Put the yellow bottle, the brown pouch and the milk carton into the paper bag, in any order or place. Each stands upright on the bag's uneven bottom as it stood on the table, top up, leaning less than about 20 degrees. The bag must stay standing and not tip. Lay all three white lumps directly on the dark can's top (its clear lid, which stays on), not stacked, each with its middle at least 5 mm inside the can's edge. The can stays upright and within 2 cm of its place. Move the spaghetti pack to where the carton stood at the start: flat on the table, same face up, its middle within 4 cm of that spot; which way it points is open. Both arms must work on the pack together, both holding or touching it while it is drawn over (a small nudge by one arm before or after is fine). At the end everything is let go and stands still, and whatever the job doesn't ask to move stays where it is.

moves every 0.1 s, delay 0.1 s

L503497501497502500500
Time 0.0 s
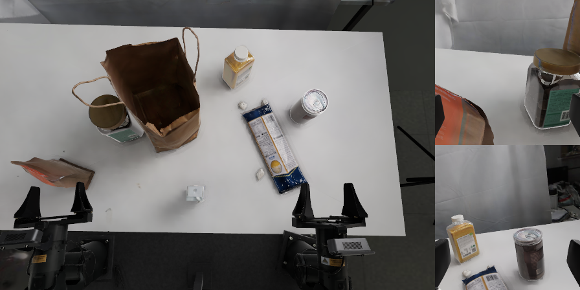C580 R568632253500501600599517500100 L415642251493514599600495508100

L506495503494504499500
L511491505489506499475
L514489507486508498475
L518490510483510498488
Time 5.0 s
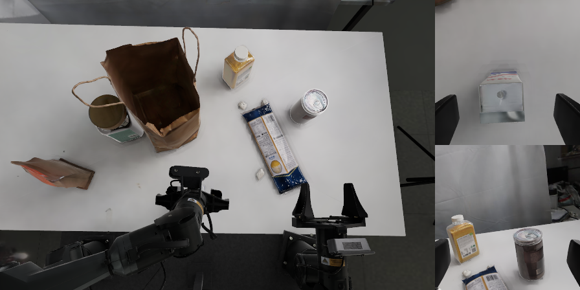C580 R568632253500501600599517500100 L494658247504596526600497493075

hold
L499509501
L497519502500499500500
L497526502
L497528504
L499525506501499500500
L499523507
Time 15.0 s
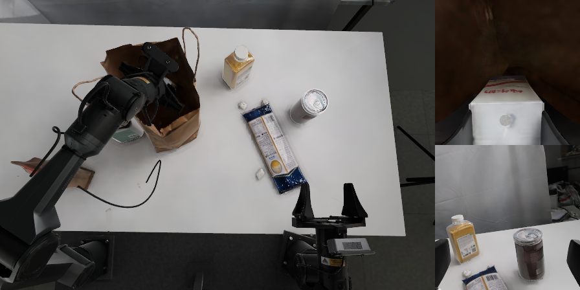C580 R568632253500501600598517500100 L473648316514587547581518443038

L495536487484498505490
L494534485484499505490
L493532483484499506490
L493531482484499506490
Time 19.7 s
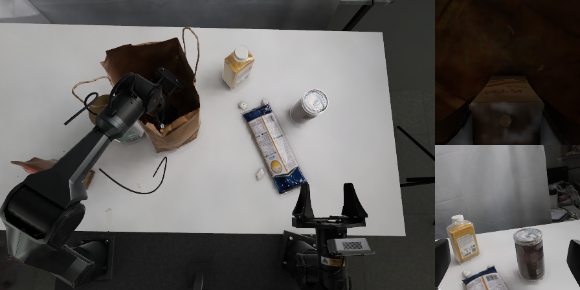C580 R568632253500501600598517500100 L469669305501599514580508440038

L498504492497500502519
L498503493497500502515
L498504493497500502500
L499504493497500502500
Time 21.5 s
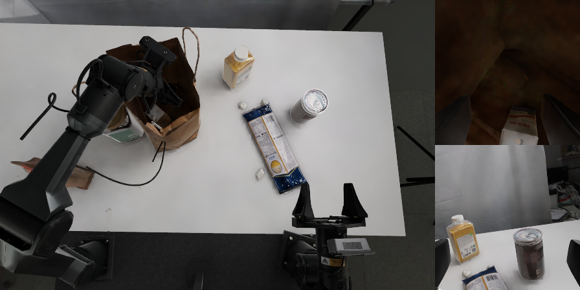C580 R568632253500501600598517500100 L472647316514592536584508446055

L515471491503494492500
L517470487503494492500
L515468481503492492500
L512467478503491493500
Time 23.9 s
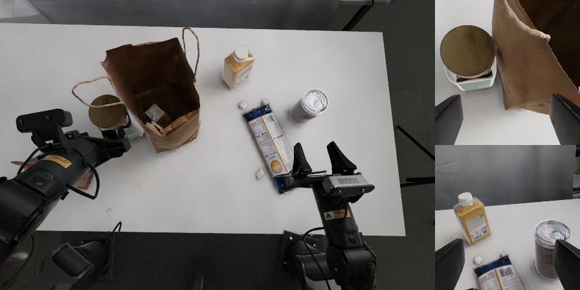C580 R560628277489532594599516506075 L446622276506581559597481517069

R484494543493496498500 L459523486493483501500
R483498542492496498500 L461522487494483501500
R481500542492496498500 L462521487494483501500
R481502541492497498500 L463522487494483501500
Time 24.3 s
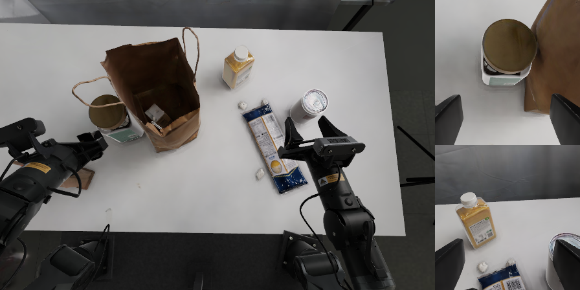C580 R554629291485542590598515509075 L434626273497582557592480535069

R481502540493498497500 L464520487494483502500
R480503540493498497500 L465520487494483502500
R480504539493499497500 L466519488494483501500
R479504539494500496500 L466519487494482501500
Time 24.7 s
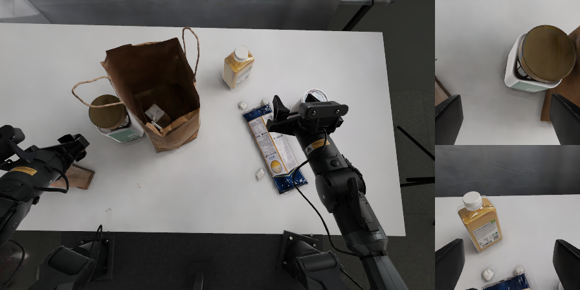C580 R548630305484550585598514511075 L424629270487583554584480551069

R479505539494500496500 L467519486493482501500
R480506538495500497500 L469518486494483501500
R479507538495500497500 L469518486493483501500
R478508537495501497500 L469518485493482501500
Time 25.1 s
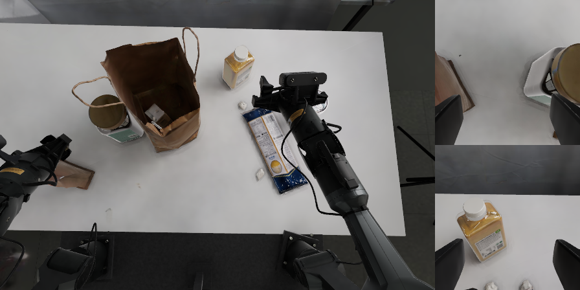C580 R542633316486556582599511510075 L415632268480584550574480564069

R477508536496501496500 L470517485493482500500
R477509535496502496500 L470518484493482500500
R477509534497502496500 L471519483493483500500
R479509530497502496500 L475519484493484500500
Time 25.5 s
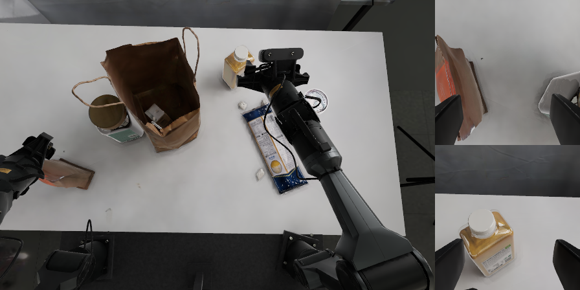C580 R534638329489561578599508508075 L405635265471585543559480579069

R487505520499502497500 L483516487493489500500
R489504516 L486514489494491500500
R490503515500502498500 L487515489493492501500
R489502515 L487516489493492500500
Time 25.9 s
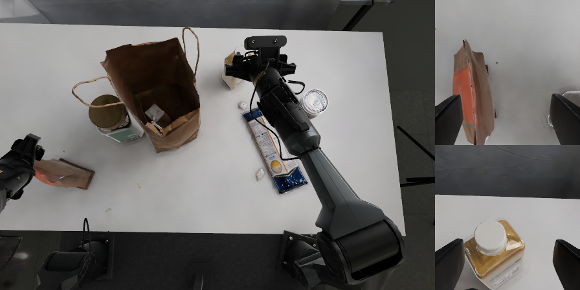C580 R529641335492563577600506506075 L401636263467586540550480584069

R490502513499501498500 L488515490493492500500
R493501511 L490515491493494500500
R494500509 L493515492494495500500
R494500507500501498500 L493514492494495500500
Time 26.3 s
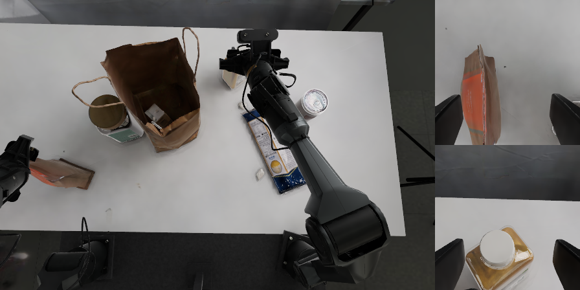C580 R527642338494564577600505504075 L398637262465586537545481587069

R493500507 L494514493494495500500
R493500507 L493513493494495500500
R493500508 L493514493493495500500
R496498506 L495513493493497500500
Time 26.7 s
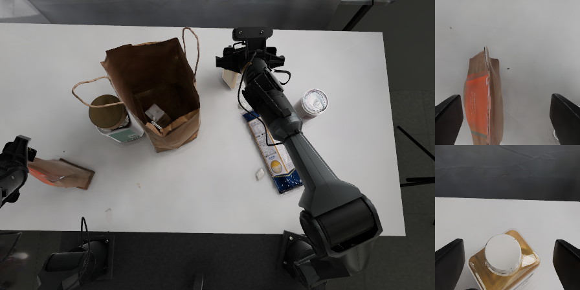C580 R525644341495564576600504504075 L396638261464586535541481589069

R497497504 L496513494494498500500
R499496502 L497512494494498501500
R499496502 L498512494494499500500
R499496502 L498511494494499500500
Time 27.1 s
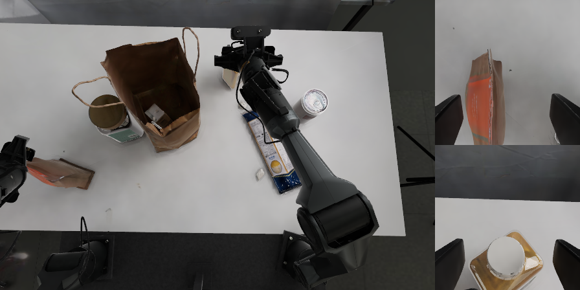C580 R525644341495565576600504504075 L395638261463586535540481590069

R499496502 L499511494494499500500
R499496502 L499511494494499500500
R499496502 L499512494494499500500
R499496502 L499512494494499500500
R499496502 L499511494494499500500
R499497501 L499511494494499500500
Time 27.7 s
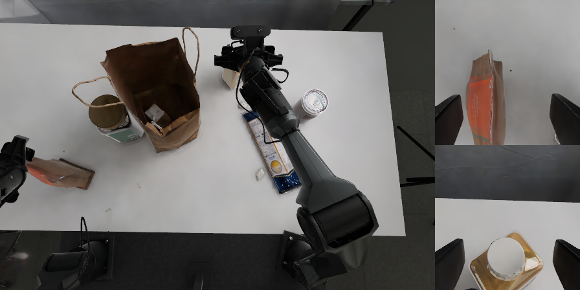C580 R524644341495564577600503504075 L395638261463586535540481590069

R499498501 L499511494494499500500
L499511494494499500500
L499511494494499500500
L499510494495499500500
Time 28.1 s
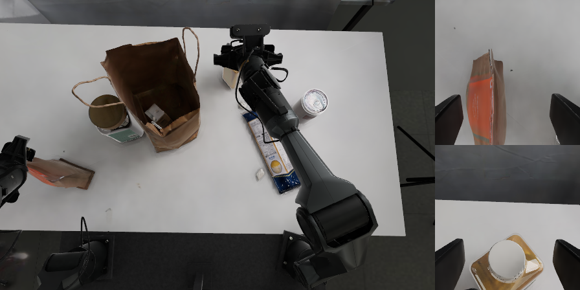C580 R524643342495564577600503504075 L395639261463587533540482590069

L499507495496499500500
L499504496497499500500
L499502497
L499502497
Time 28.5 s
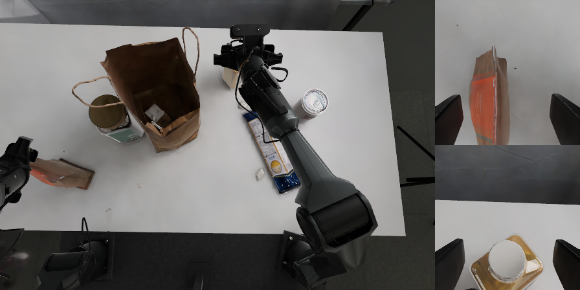C580 R524643342495564577600503504075 L395641260463588531540484590069

L499501497
L499501497
L499501497
L499501497
L499501498
L499501498
R499503502 L499501498
R498507505 L500501497
R498512506499500500500 L500501497
R498516506498500500500 L499501498
R499516505 L499501497
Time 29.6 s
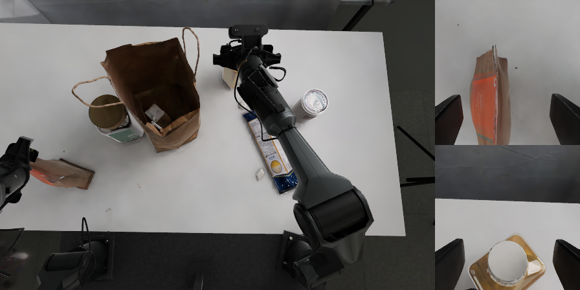C580 R524647343496565576600502503075 L395641260463588531539484591069

R499515505 L499501497
R499512506 L500501498
R498510507 L500501498
R499506505 L499501498
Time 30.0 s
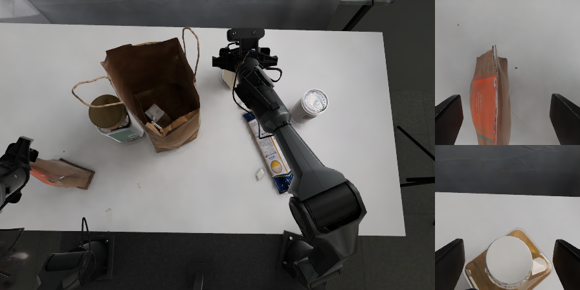C580 R523652344497566575600502503075 L395641260463588531539484591069

R499501504 L499501497
R499497503502499501460 L499501497
R499497503502499501460 L499501498
R498497502501499502460 L499501498
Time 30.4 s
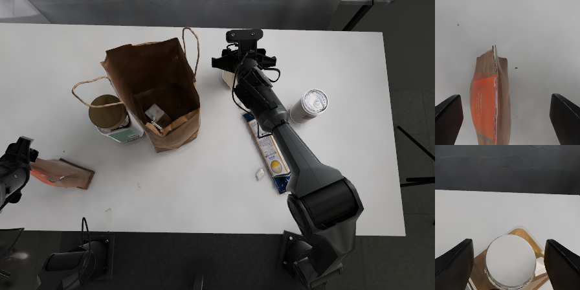C580 R523653345497566575600501503040 L395641260463588531539484591069

R498497502501499502460 L500501497
R498497502501499501462 L500501498
R498497502501499501462 L499501498
R498497502501499501462 L499501497
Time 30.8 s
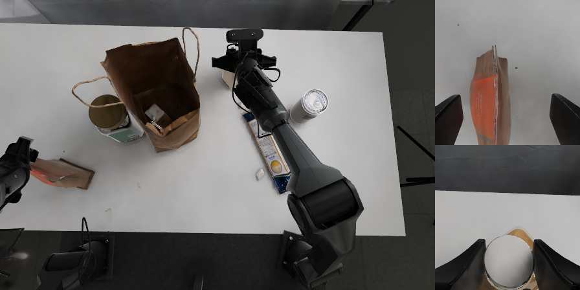C580 R523653345497566575600502503039 L395641260463588531539484591069

R497472504506498503490 L499501497
R495447507510497504490 L500501498
R495432505510497504490 L500501498
R496417503511497504490 L499501498
R497427502510497504490 L499501497
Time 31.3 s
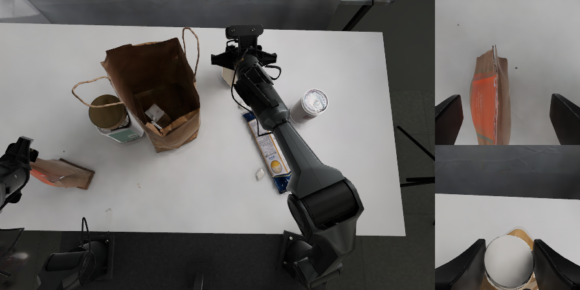C580 R523648345496566575600502504039 L395641260463588531539484591069

R501424494509496503490 L499501497
R504421487508495503490 L500501498
R507417478507493502490 L500501498
R506429484508494502490 L499501498
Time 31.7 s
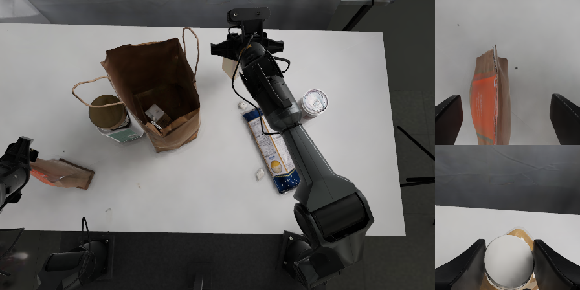C580 R523631341492566575600502508039 L395641260463588531539484591069

R506429480509493502490 L499501497
R503431474509491502490 L499501497
R501430466508489501490 L500501498
R496427459509488502490 L500501498
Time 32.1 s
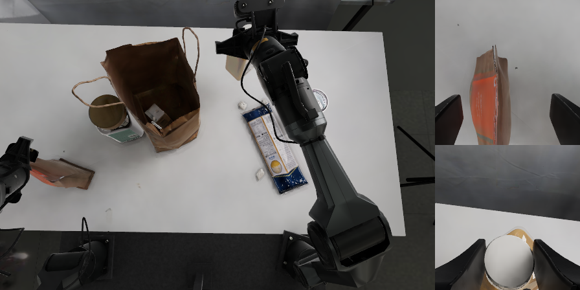C580 R524616333487565575599502516039 L395641260463588531539484591069

R493428455509487502490 L499501498
R488431451509486502490 L499501497
R485434448508484502490 L499501497
R480436447508483503490 L500501498
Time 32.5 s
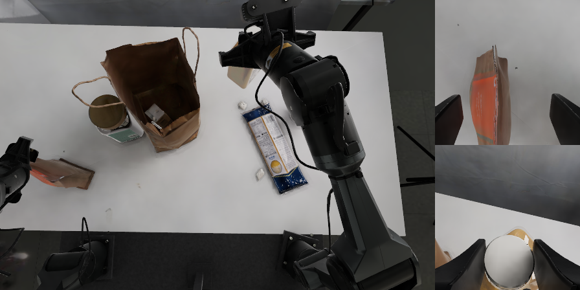C580 R522601319478564573596500529039 L395641260463588531539484591069

R479437447509483504490 L500501498
R476438450510483505490 L499501498
R475440452510483506490 L499501497
R472445459510483507490 L499501497
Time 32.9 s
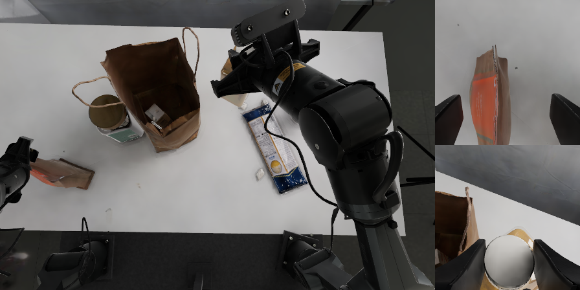C580 R515589303464564568589501545039 L395641260463588531539484591069

R470450463510484508490 L499501498
R475457472509487508490 L499501498
R471460477510487509490 L500501498
R466460480510486509490 L500501498
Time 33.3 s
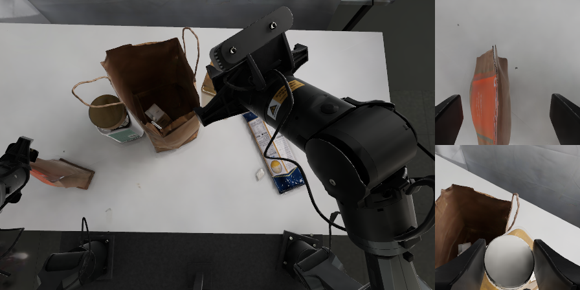C580 R507583295454561564582503557039 L395641260463588531539484591069

R469463485510488509490 L499501498
R464467490510487509490 L499501497
R460471495510487509490 L499501497
R464473498510488508490 L500501498
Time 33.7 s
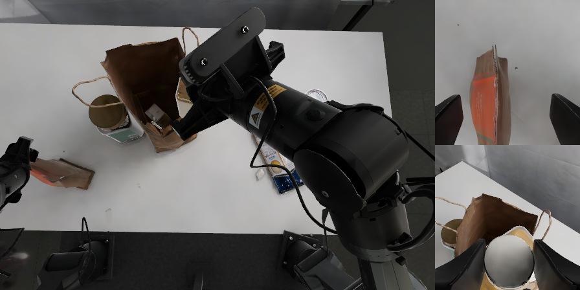C580 R497578291443558559574504567039 L395641260463588531539484591069

R463476504511488509490 L500501498
R462476509513488509490 L499501497
R465480514515488508490 L499501497
R469483517515488506490 L499501498
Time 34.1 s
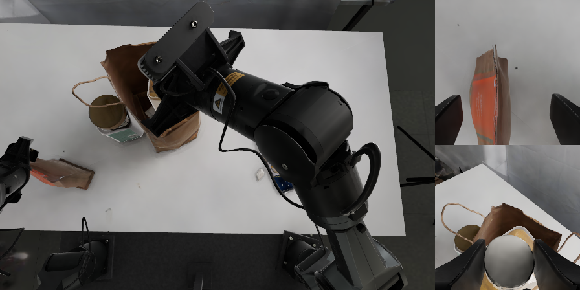C580 R483581294435555552563502578039 L395641260463588531539484591069

R475491517515488504490 L500501498
R480493516514488503490 L500501498
R487489512512491504490 L499501498
R492488510510494504490 L499501497
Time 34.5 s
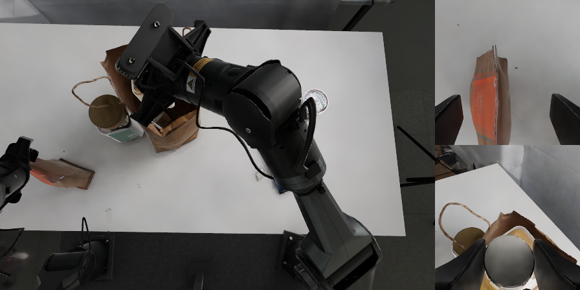C580 R475590299430556544550495586039 L395641260463588531539484591069

R496485508510495504490 L499501497
R497482507510496504490 L500501498
R497481506510496505490 L500501498
R498480506509497505490 L499501498
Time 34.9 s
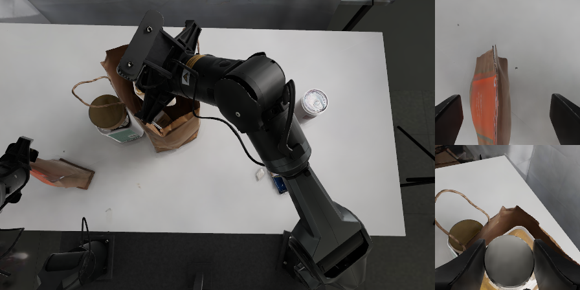C580 R474595301430558541544491589039 L395641260463588531539484591069

R499477505508498506490 L499501497
R500477504508498506490 L499501497
R500477503508498506490 L500501498
R501477502509497505490 L500501498
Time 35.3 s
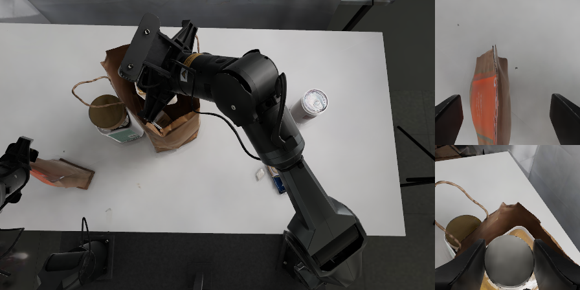C580 R473598302430559540541488590039 L395641260463588531539484591069

R500479502508497505490 L499501497
R501478503507499505490 L499501497
R501477502506500506490 L499501498
R501475501506500507490 L500501498
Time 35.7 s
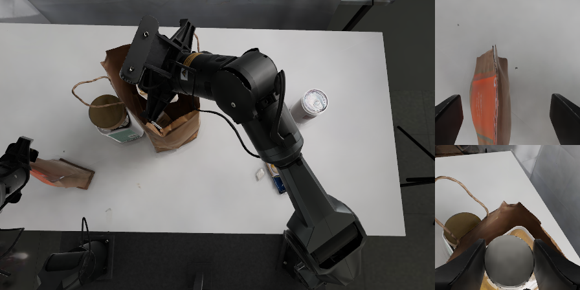C580 R473599302430560539538486591039 L395641260463588531539484591069

R502473501506500507490 L500501498
R502473501506500507490 L499501498
R502472500506501507490 L499501497
R501472500506501507490 L499501497
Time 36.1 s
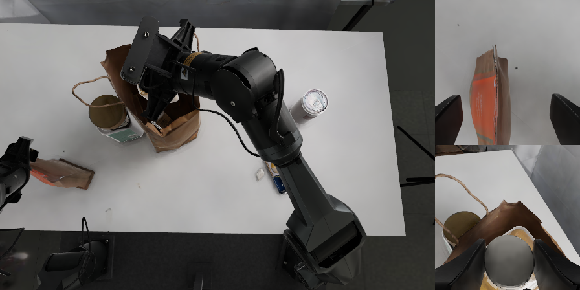C580 R473599303430560539538486591039 L395641260463588531539484591069

R501472500506501507490 L500501498
R501472500506501507490 L500501498
R501472500506501507490 L499501498
R501472500506500507490 L499501497
R501472500506500507490 L499501497
R501474500506501507490 L500501498
R501476500506501506490 L500501498
R501476500506501506490 L499501498
R501476500506500506490 L499501497
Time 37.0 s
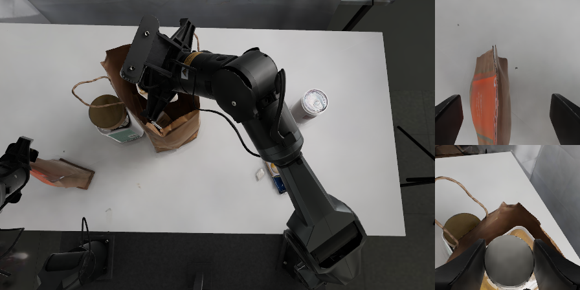C580 R473599303429559539538486591039 L395641260463588531539484591069

R501476500506500506490 L499501497
R501476500505501506490 L500501498
R501477500505501506490 L500501498
R502477500505501506490 L499501498
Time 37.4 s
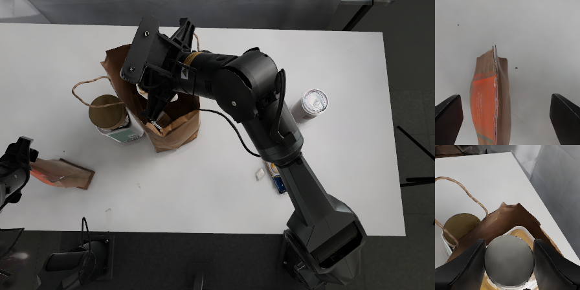C580 R473599303429559539538486591039 L395641260463588531539484591069

R501477500505501506490 L499501497
R501477500505501506490 L499501497
R502477500505501506490 L500501498
R502476500505501506490 L500501498
R501477500505501506490 L499501498
R499483500506498504490 L499501497
R497490501507496502490 L499501497
R495501503509493498490 L500501498
R493511506509490496490 L500501498
R493521509509488494490 L499501498
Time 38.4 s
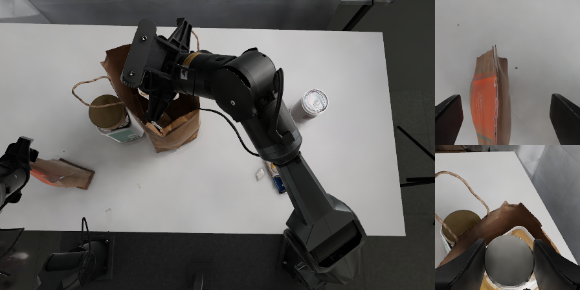C580 R472602303429560537531479593039 L395641260463588531539484591069

R494526510509488492490 L499501497
R496527509506489493490 L499501498
R498525508503490493490 L500501498
R497524508500493496490 L500501498
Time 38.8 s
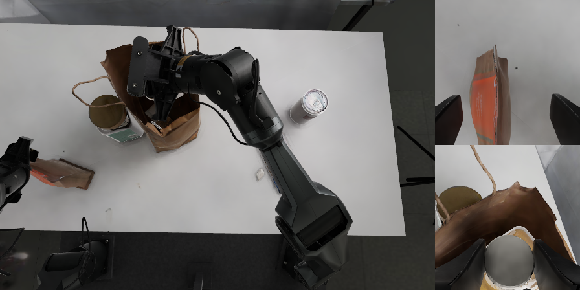C580 R470616306432568529515474595039 L395641260463588531539484591069

R494521508499496498490 L499501498
R492518508499498500490 L499501497
R491515508500498501490 L499501497
R492513507498500502490 L500501498
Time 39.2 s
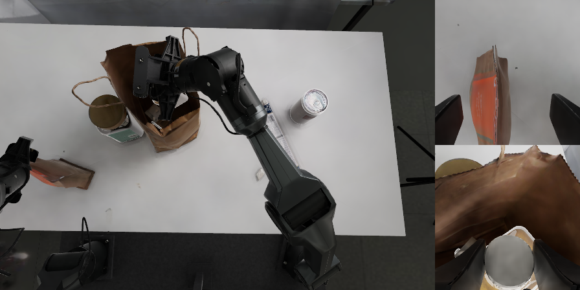C580 R469628308436573523511478597039 L395641260463588531539484591069

R492512506497503503490 L500501498
R493509505494506504490 L499501498
R495506504493508504490 L499501497
R496502503494508504490 L499501497
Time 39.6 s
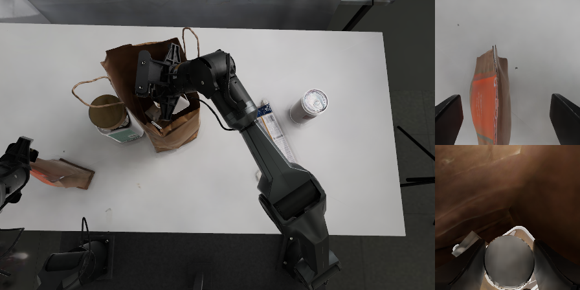C580 R468638309439577519514487598039 L395641260463588531539484591069

R497499501495506503490 L500501498
R498497499496505503490 L500501498
R499496498496504502490 L500501498
R500496497497503502490 L499501497
